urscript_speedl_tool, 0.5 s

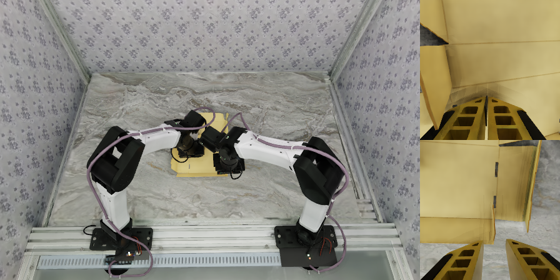R 64 882 409, 2 99 14, 100 -3 5, 23. L -49 927 499, 25 95 20, 97 -25 -5, 0. Camera 942, 0 86 52, 100 0 0

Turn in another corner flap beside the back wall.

speedl(in_tool([0.030, 0.104, -0.039, 0.21, -0.07, 0.01]), a=5) # right
rq_move(160) # right
speedl(in_tool([0.003, 0.004, -0.013, 0.00, 0.00, 0.00]), a=5) # left
rq_move(255) # left
